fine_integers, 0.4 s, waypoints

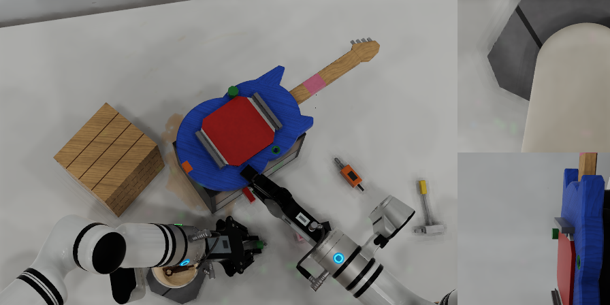R 325 -66 150, 82 57 0, 1 0 -100, 18. L 245 -55 17, -2 -63 -78, 100 -3 0, 14. Camera 109 15 1037, 28 -6 -96, -22 -97 0
32544,-6617,15029,-14362,7482,-7588,1804,24549,-5486,1672,18572,18083,-6569,1357

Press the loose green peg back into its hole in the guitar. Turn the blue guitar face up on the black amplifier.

32540,-6613,15049,-14361,7466,-7588,0,24438,-5099,10028,21028,14786,-4012,0
